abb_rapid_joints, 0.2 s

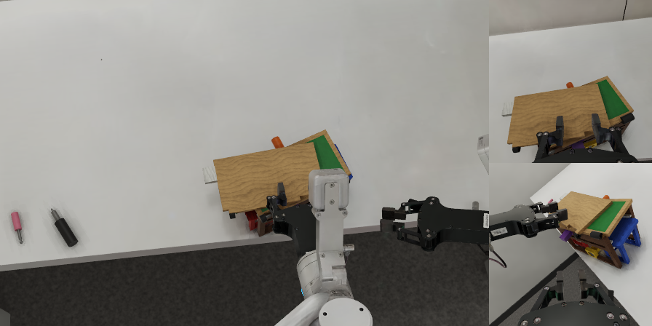R joints 29 44 -45 -63 56 12 62, 472 -155 122, 28 92 -26, 79 -37 -48, 19. L joints -24 3 57 -88 -45 25 66, 519 -25 147, 88 4 -47, 1 -100 -6, 37. Camera 193 89 1060, 38 -5 -92, -12 -99 0
T_ROB_R: MoveAbsJ [29.2,43.7,-44.9,-62.6,56.4,11.7,62.0], vmax, fine, tool0;
T_ROB_R: g_MoveTo 19.1;
T_ROB_L: MoveAbsJ [-23.7,3.0,56.7,-88.0,-45.2,24.5,65.7], vmax, fine, tool0;
T_ROB_L: g_MoveTo 36.9;

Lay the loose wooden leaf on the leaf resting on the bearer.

T_ROB_R: MoveAbsJ [29.4,39.9,-46.1,-60.8,55.1,10.5,60.2], vmax, fine, tool0;
T_ROB_R: g_MoveTo 19.2;
T_ROB_L: MoveAbsJ [-25.5,5.9,52.8,-92.1,-50.5,33.7,63.6], vmax, fine, tool0;
T_ROB_L: g_MoveTo 36.8;
